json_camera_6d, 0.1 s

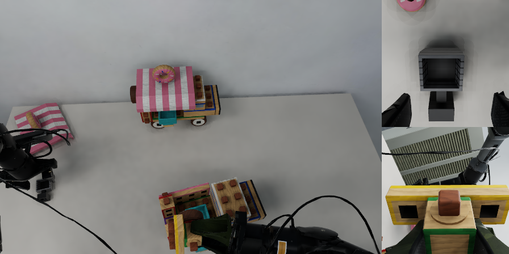R 12 195 529, -99 -10 8, 2 -73 -68, 31. L -412 148 783, 3 56 83, 96 -24 13, 60. Camera 800, 0 -54 -84
{"right": {"position": [0.012, 0.195, 0.529], "rotation": [-0.130, 0.671, -0.730, 0.020, -0.734, -0.679], "gripper": 0.031}, "left": {"position": [-0.412, 0.148, 0.783], "rotation": [-0.273, -0.795, 0.542, 0.961, -0.244, 0.126], "gripper": 0.060}}

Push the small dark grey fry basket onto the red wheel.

{"right": {"position": [0.012, 0.195, 0.530], "rotation": [-0.130, 0.671, -0.730, 0.021, -0.735, -0.678], "gripper": 0.000}, "left": {"position": [-0.419, 0.147, 0.788], "rotation": [-0.266, -0.808, 0.526, 0.964, -0.230, 0.134], "gripper": 0.060}}
